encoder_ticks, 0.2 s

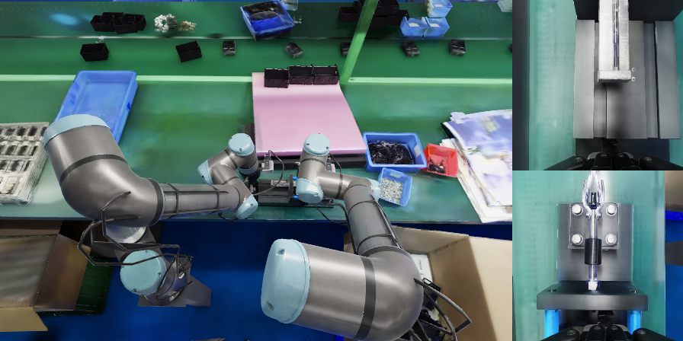R joints 78 -104 142 -128 -90 -102, 329 -214 83, 0 0 -100, -100 0 0, 0. L joints 36 -78 129 -147 -94 -144, 361 -32 40, 0 -13 -99, -100 1 0, 0. Camera -122 -46 1039, 49 1 -87, 1 -100 0
2934,867,3663,589,1026,889,0,2452,1158,3514,377,975,406,0

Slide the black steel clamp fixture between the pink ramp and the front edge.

2923,865,3660,593,1022,879,0,2449,1157,3517,369,974,402,0
